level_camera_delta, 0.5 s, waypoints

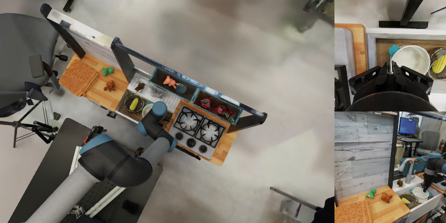R -47 1484 138, -2 100 -7, -90 1 44, 8. Camera 1615, 0 99 12, 100 0 0

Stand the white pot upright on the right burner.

R503359483508518497492
